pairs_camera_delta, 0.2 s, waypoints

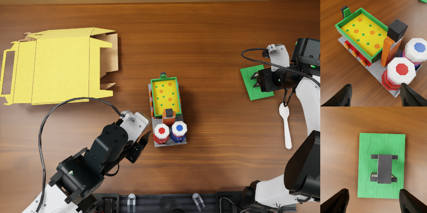R 343 -93 875, -9 -10 99, 97 -22 6, 52. L -55 62 758, 47 -38 80, 79 59 -18, 52. Camera 917, 0 -31 -95

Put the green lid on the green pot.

R: position x=+4 y=-3 z=-2 rotation rx=+0.8 ry=+0.2 rz=+0.4 grip=-1 | L: position x=+0 y=+0 z=-1 rotation rx=+0.3 ry=+0.2 rz=-0.2 grip=-1
